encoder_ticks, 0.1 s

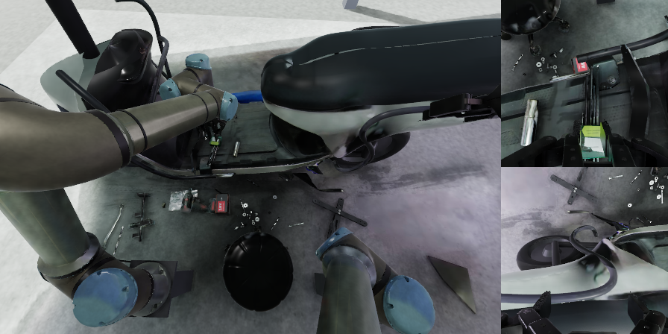R joints 44 -126 110 -95 -71 -40, 375 -415 792, 47 0 -88, 1 100 1, 88. L joints 63 -61 92 -109 -96 -16, 569 184 435, -23 0 -97, 16 99 -3, 25. Camera 73 2 1131, 45 2 -89, 2 -100 -1
2554,611,3304,962,1243,1588,88,2769,1350,3093,807,952,1865,25

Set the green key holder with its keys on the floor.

2554,611,3304,962,1243,1588,88,2771,1365,3078,814,954,1866,66
